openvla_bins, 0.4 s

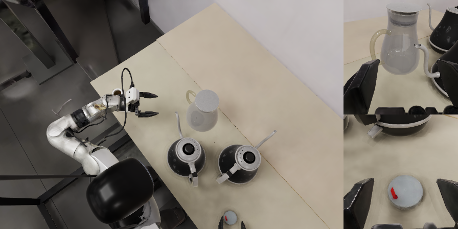R 223 400 869, 18 -69 70, 98 21 -5, 71. L -61 -35 876, 98 2 21, 6 92 -38, 63. Camera 996, 0 -35 -94

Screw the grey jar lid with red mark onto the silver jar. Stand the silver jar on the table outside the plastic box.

127 131 129 128 129 131 223 92 124 138 128 121 112 196
